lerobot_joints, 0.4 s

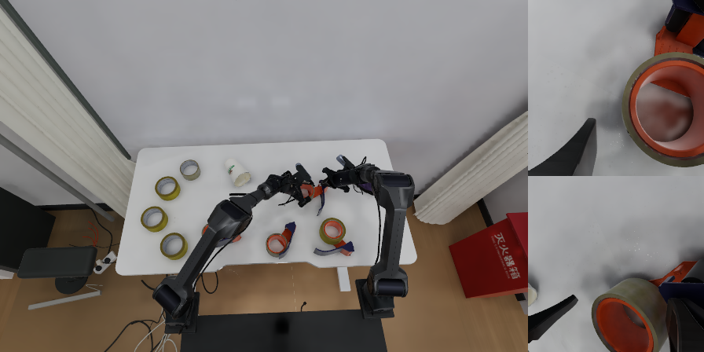R joints -6 137 -76 68 37 -34, 445 -234 72, 27 52 -81, -42 -70 -58, 0. L joints -39 154 -118 -20 27 36, 422 -128 65, 25 -47 -85, -88 -48 1, 109. Camera -100 35 1180, 47 -1 -88, -6 -100 -2
{"right_j1.pos": -5.9, "right_j2.pos": 137.4, "right_j3.pos": -75.7, "right_j4.pos": 67.6, "right_j5.pos": 36.5, "right_j6.pos": -33.7, "right_grip.pos": 0, "left_j1.pos": -39.5, "left_j2.pos": 154.2, "left_j3.pos": -117.9, "left_j4.pos": -19.9, "left_j5.pos": 26.6, "left_j6.pos": 35.6, "left_grip.pos": 87}

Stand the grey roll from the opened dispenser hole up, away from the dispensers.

{"right_j1.pos": -5.8, "right_j2.pos": 139.9, "right_j3.pos": -75.0, "right_j4.pos": 65.9, "right_j5.pos": 34.4, "right_j6.pos": -33.1, "right_grip.pos": 0, "left_j1.pos": -40.7, "left_j2.pos": 164.1, "left_j3.pos": -132.2, "left_j4.pos": -15.9, "left_j5.pos": 30.0, "left_j6.pos": 30.6, "left_grip.pos": 87}
